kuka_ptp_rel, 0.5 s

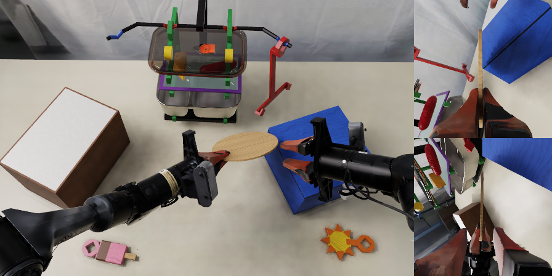R joints -12 79 -45 68 58 8, 311 -183 220, 47 69 -55, -60 -20 -77, 33. L joints -38 102 -46 20 -39 39, 330 -56 172, 58 -77 -26, -61 -20 -77, 4. Camera -20 -20 849, 50 0 -86, 1 -100 0

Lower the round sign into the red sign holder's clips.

R: PTP_REL {A1 -3.45, A2 -0.85, A3 0.45, A4 -8.53, A5 -0.28, A6 -15.24}
R: GRIP(48.0)
L: PTP_REL {A1 -1.07, A2 4.72, A3 -8.68, A4 -2.32, A5 -1.95, A6 -14.03}
L: GRIP(0.0)
